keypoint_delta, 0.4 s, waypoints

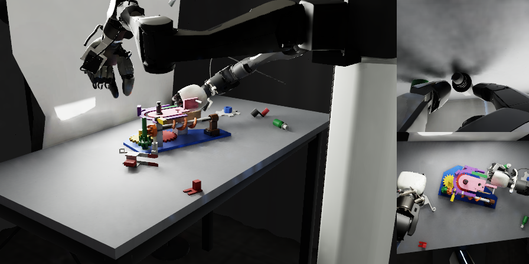R -69 473 1624, -48 77 43, -71 -5 -71, 27, tips -12 -98 80, -12 -46 85, -23 -74 14, -41 -74 7, -58 -73 -5. L -208 284 1217, 40 92 1, -72 31 62, 29, tips 13 -99 78, 13 -45 78, 18 -72 14, 35 -73 4, 53 -71 -3. Camera 492, 0 31 95, 100 0 0

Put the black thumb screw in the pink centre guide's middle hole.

R500508498503500504495499495 L501501501495502503504498495t500500500i500499500r500500500
